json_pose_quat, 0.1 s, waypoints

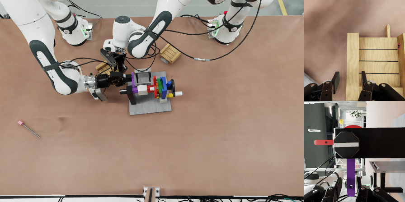R 416 -104 173, -11 99 2, 0 2 -100, 32. L 297 -207 37, 24 -26 -93, -75 -66 -1, 45. Camera 827 30 932, -34 -2 -94, 0 100 -2
{"right": {"position": [0.416, -0.104, 0.173], "rotation": [0.712, -0.700, -0.041, 0.039], "gripper": 0.032}, "left": {"position": [0.297, -0.207, 0.037], "rotation": [0.072, 0.896, -0.404, 0.168], "gripper": 0.045}}

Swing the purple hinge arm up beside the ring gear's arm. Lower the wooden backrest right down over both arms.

{"right": {"position": [0.420, -0.097, 0.169], "rotation": [0.711, -0.701, -0.039, 0.043]}, "left": {"position": [0.302, -0.219, 0.030], "rotation": [0.080, 0.896, -0.400, 0.178]}}
